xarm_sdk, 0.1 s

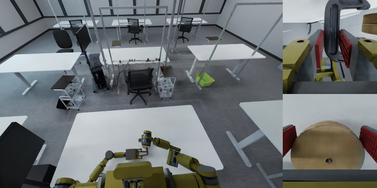R 416 -101 57, 19 0 -98, 1 -100 0, 82. L 296 -95 61, 2 -99 -10, 98 0 21, 21. Camera -55 -27 1261, 70 -5 -72, -7 -100 0
right.set_servo_cartesian([415.9, -100.6, 56.7, -180.0, -11.2, 0.6])
right.set_gripper_position(843)
left.set_servo_cartesian([296.0, -95.0, 61.4, 116.1, 76.2, 26.6])
left.set_gripper_position(215)

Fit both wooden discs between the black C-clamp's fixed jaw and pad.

right.set_servo_cartesian([400.3, -101.2, 51.1, -180.4, -11.2, 0.5])
right.set_gripper_position(735)
left.set_servo_cartesian([296.1, -94.9, 61.3, 116.1, 76.2, 26.7])
left.set_gripper_position(0)
